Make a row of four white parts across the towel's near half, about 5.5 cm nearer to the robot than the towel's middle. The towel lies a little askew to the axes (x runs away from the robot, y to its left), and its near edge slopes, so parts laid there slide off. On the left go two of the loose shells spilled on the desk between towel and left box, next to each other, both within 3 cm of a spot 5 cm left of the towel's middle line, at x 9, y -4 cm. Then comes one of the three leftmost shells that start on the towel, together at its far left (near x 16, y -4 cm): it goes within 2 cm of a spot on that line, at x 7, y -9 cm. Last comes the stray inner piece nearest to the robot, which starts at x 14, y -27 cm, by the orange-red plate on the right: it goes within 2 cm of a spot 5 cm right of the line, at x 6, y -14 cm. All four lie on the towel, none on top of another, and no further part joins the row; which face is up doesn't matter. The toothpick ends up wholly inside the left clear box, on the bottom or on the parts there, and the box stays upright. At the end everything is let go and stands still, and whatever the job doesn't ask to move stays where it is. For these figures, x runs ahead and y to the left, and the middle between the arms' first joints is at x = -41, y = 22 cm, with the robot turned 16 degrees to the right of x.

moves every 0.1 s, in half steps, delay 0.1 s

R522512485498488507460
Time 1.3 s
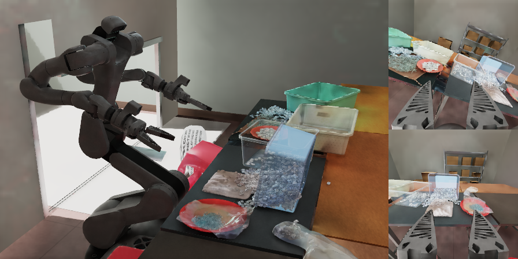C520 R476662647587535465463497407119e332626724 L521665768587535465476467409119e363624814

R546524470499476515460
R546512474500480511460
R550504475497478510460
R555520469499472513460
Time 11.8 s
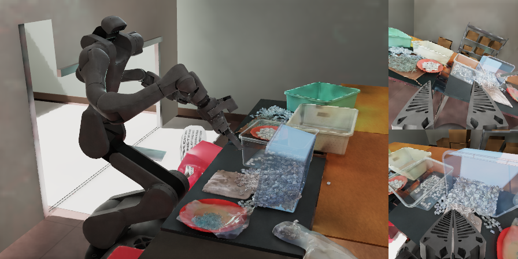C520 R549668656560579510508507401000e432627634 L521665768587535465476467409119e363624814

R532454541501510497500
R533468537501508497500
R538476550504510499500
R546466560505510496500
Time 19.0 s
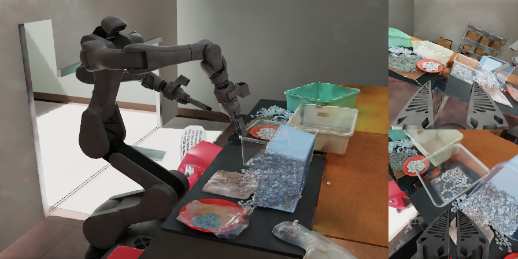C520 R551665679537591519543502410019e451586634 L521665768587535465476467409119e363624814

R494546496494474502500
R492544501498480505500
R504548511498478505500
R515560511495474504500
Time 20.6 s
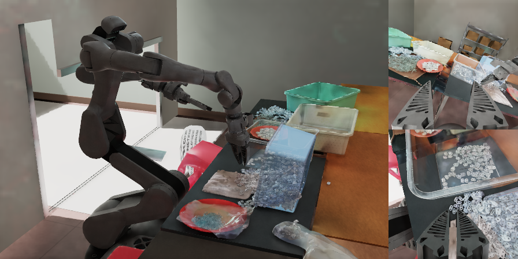C520 R554698680521595522573500432019e460596646 L521665768587535465476467409119e363624814

R508510504
R508510504
R507510506
R504510505
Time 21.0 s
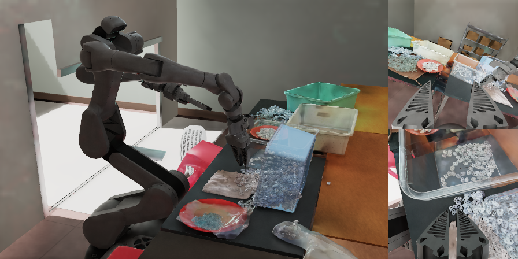C520 R555700680521595522573500432019e461597647 L521665768587535465476467409119e363624814

R504504505
R504500505
R504498505
R503498503
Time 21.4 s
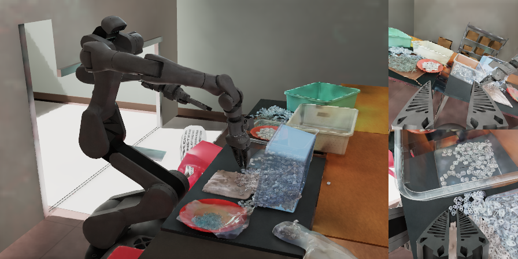C520 R555702680521595522573500432019e461598648 L521665768587535465476467409119e363624814

R503498503
hold
hold
hold
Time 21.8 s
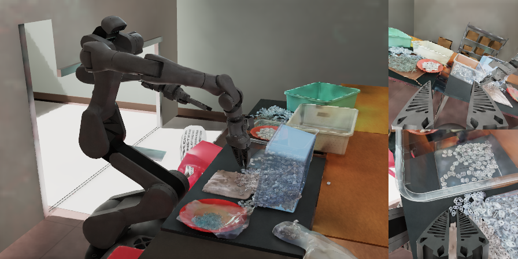C520 R556701680521595522573500432019e461598648 L521665768587535465476467409119e363624814

R495508510500502500500
R491518521500506500500
R490520519503508501500
R493516509503506501500
R497510503
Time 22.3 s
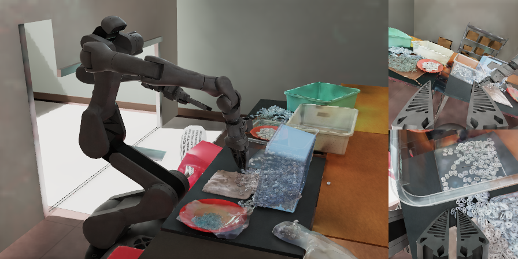C520 R555705683522595522572500430019e461600648 L521665768587535465476467409119e363624814

R499506503
R487504500
R476504498
R466504495
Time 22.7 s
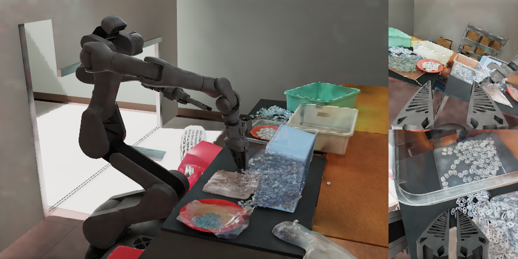C520 R554706683523595522571499430019e460600647 L521665768587535465476467409119e363624814

R469500492
R476500494
R481502494
R485498495
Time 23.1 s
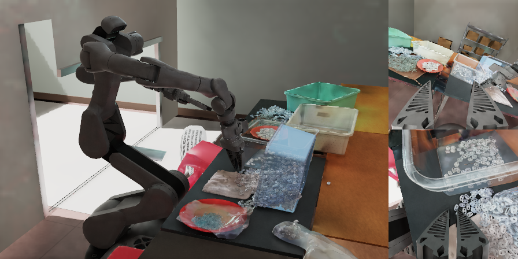C520 R550705683523595523571499430019e457600642 L521665768587535465476467409119e363624814

R488492496
R495492493
R504492492
R507494491
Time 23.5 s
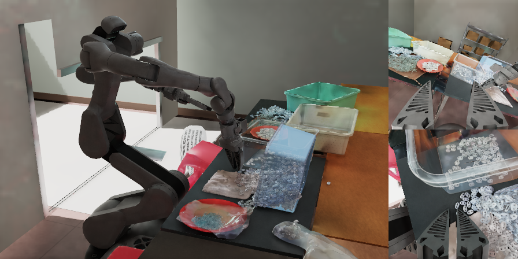C520 R549705682522595522571500430019e457599642 L521665768587535465476467409119e363624814

R509496490
R510496492
R510496492
R509496495
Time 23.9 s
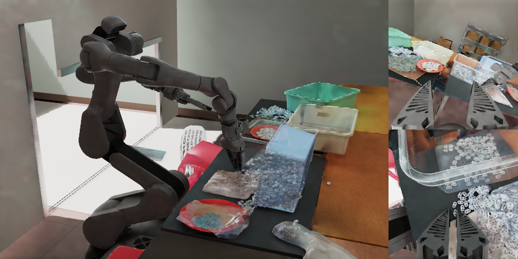C520 R550704680522595522571500429019e457599643 L521665768587535465476467409119e363624814

R506496498
R503496501
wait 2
R504500500500490500500
R507504502500482500500
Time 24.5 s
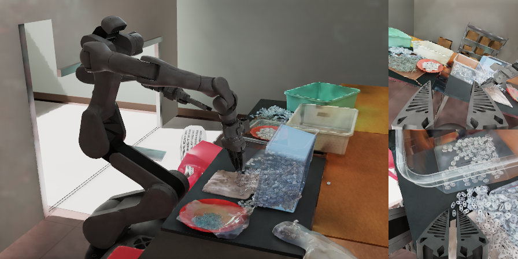C520 R551704680521595522572500430019e458599643 L521665768587535465476467409119e363624814

R509502501499486498500
R507504502499492498500
R503508501
R501510502500496500500
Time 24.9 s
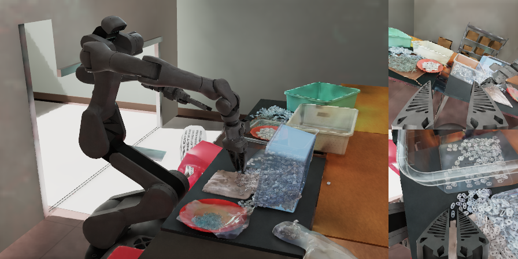C520 R552705680520595524577500436019e458599644 L521665768587535465476467409119e363624814

R498510501
R498504501
hold
hold
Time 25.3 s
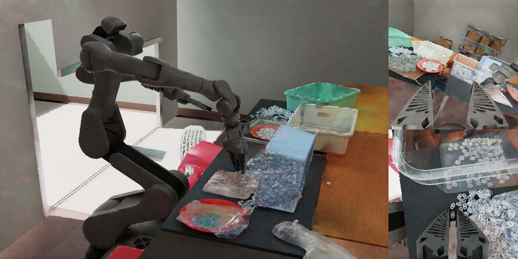C520 R552706680520595524578500437019e459600645 L521665768587535465476467409119e363624814

hold
R500504500
R500504500
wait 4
R500500500500500500495
R500500500500500500495
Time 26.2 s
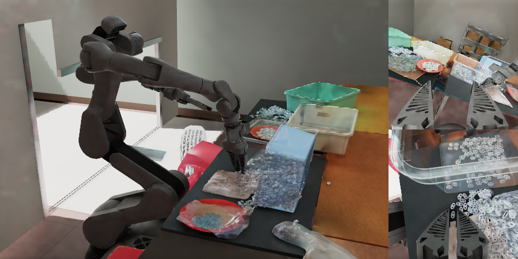C520 R552706680520595524578500437018e459600645 L521665768587535465476467409119e363624814

R500500500500500500492
R500500500500500500494
R500500500500500500495
R500500500500500500495
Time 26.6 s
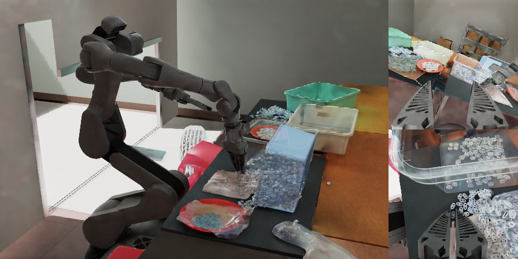C520 R552706680520595524578500437011e459600645 L521665768587535465476467409119e363624814

R500500500500500500495
R500500500500500500495
R500500500500500500506
hold
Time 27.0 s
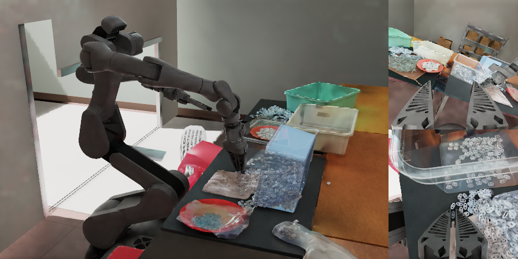C520 R552706680520595524578500437010e459600645 L521665768587535465476467409119e363624814

hold
hold
R495474498500510500500
R492448495500522500500
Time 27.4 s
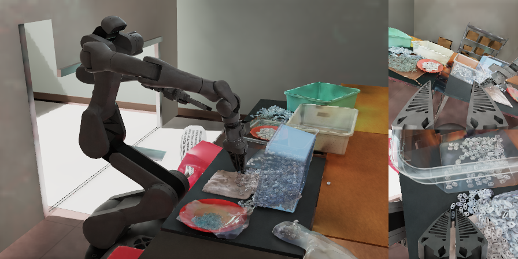C520 R552706680520595524577500437010e458599644 L521665768587535465476467409119e363624814

R485446489500532500500
R474462482500534500500
R463482480501536502500
R457492477501536502500
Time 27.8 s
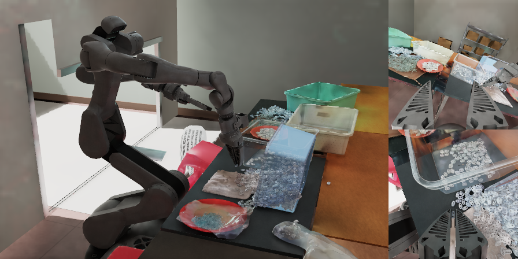C520 R549698679525595520563500422010e455597639 L521665768587535465476467409119e363624814

R450502476499536503500
R450504476499536503500
R467506485499522503500
R474508486501518502500
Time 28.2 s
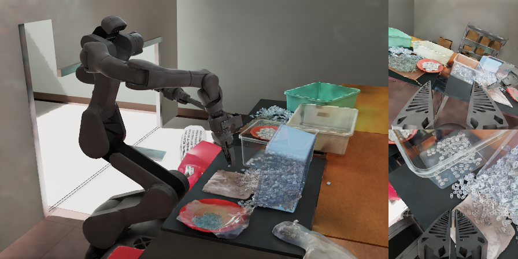C520 R541697675529595513542499409011e449600634 L521665768587535465476467409119e363624814

R475506490500522500500
R477506489500522500500
R488502496502512499500
R495502498502508499500
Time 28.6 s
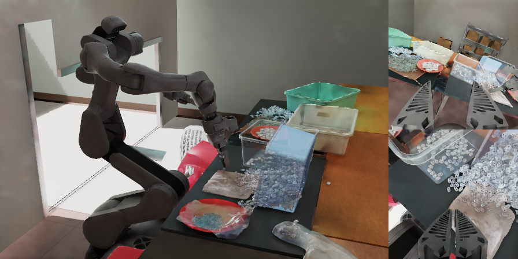C520 R536700673529595509530499405011e445603631 L521665768587535465476467409119e363624814

R496504500502506499500
R494506500502506499500
R494504500
R493504498500506500500
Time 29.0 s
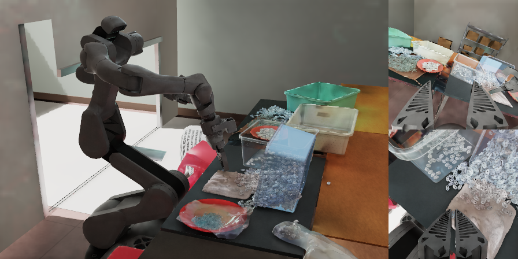C520 R535701672530595508526500404011e443604630 L521665768587535465476467409119e363624814

R495506498
R493508498500504500500
R496504500
R496502501
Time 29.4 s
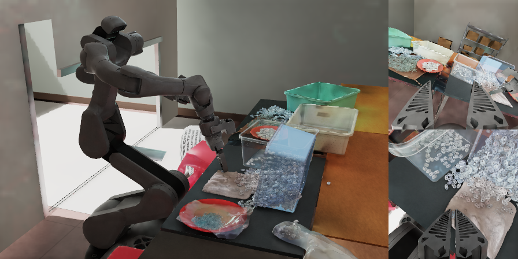C520 R535702672530595507524499403011e442605630 L521665768587535465476467409119e363624814

R496500501
R496500501
R496500501
hold
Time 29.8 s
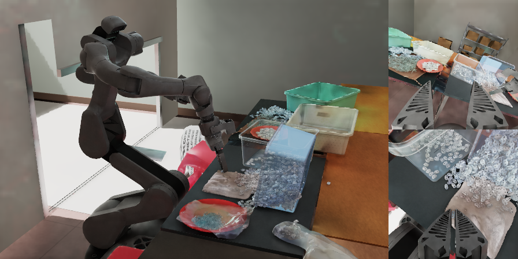C520 R534702672530595507523499403011e442605630 L521665768587535465476467409119e363624814

hold
hold
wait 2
R500500500500502500514
R500500500500500500509
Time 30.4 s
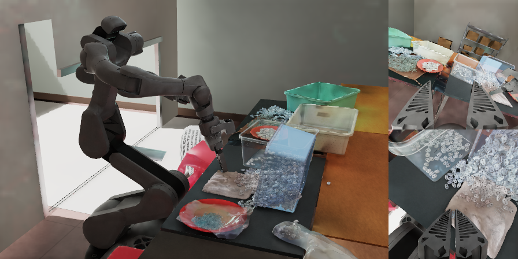C520 R534702672530595507523500403012e442605630 L521665768587535465476467409119e363624814

R503484501501498497505
R507468502
R535470515503490490500
R561478531506482483500
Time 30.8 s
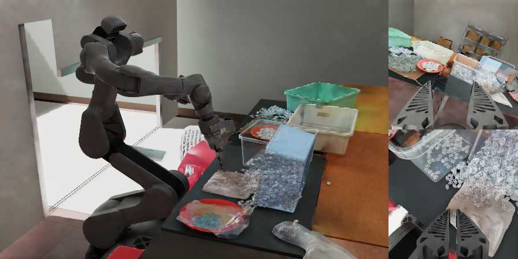C520 R535700673531595508525500403019e442605629 L521665768587535465476467409119e363624814

R555488533506484483500
R547494529505488485500
R547496527504488488500
R541498525505488490500
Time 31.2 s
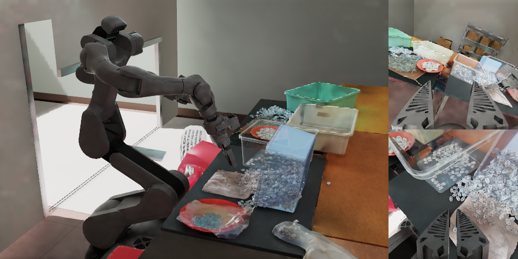C520 R545698678540591515535500406019e442606630 L521665768587535465476467409119e363624814

R533498520505492490500
R525502514504494492500
R516502509500496496500
R513504506
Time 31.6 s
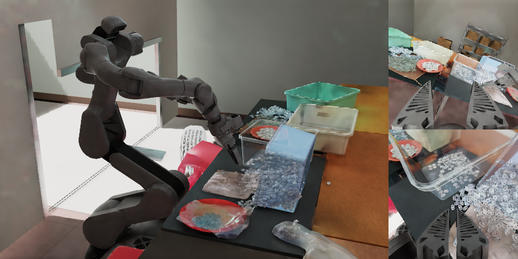C520 R550698681544588520540500408019e443607631 L521665768587535465476467409119e363624814

R511508507501498497500e503516507
R510508505e500516506
R508508505
R510504505501498497500
